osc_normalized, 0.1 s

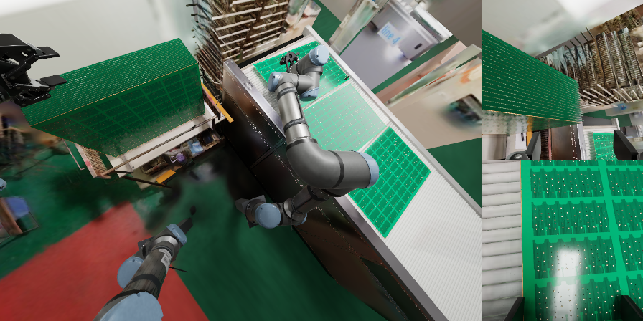R 686 -625 27, 39 3 -92, 21 -98 5, 88. L 596 177 345, 69 -56 -45, 8 -55 83, 71. Camera 182 -100 674, 18 -23 -96, -32 -93 16

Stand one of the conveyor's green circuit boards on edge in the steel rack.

[0.002, -0.001, 0.011, -0.007, -0.041, 0.009, -1.00, 0.022, -0.022, 0.001, -0.022, -0.005, 0.002, -0.60]
